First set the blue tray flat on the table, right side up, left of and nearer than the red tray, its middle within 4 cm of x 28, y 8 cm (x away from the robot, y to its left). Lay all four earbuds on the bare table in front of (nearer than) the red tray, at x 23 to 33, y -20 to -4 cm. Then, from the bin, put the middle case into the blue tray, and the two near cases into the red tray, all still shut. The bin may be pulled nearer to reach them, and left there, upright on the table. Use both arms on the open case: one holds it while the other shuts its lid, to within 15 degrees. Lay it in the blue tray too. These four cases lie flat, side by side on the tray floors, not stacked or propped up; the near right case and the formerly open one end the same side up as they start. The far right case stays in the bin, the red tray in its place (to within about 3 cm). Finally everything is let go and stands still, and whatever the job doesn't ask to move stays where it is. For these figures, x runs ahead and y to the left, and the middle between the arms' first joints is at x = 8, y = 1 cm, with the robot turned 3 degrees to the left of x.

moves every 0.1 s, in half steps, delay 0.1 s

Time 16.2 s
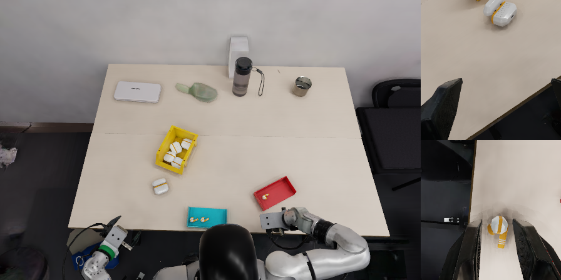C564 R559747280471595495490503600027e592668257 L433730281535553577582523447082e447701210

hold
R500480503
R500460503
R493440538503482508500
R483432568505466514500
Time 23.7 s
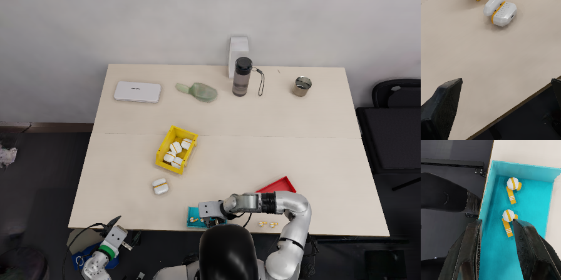C564 R496736283438576478484515598027e566686287 L433730281535553577582523447082e447701210

R493492508
R494492505
R494492505
R494492505
R495492504
R495492504
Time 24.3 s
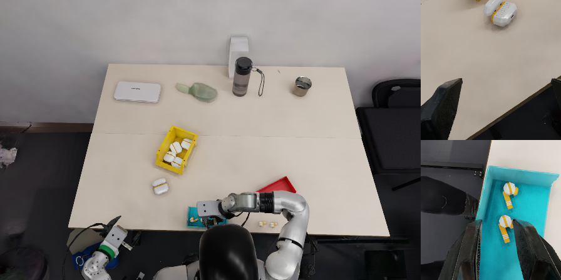C564 R495736284438576479485515598027e565687287 L433730281535553577582523447082e447701210

R496494501
R497496500
hold
hold
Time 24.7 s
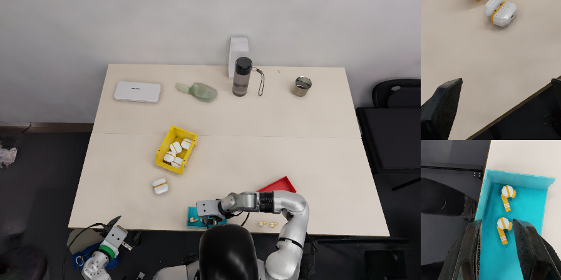C564 R495736284438575480484514598027e564688287 L433730281535553577582523447082e447701210

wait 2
R499522506500504500500
R497544510499508498500
R500558510499508498500
R503556508500506497500
R505536504
